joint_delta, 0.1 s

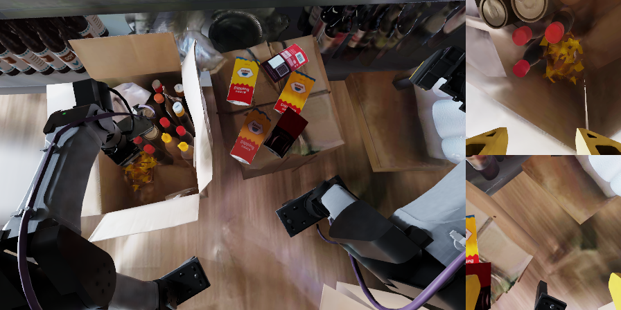R joints -71 70 90 -83 -3 -6, 89 -460 640, 20 -41 -89, -90 -43 -1, 93. L joints -15 112 84 -54 -12 60, 392 159 412, 18 16 -97, -94 -26 -22, 45. Camera 97 -30 1026, 20 -10 -97, -49 -87 -1

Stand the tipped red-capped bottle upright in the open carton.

R500500500500500500501 L550392484406590441506
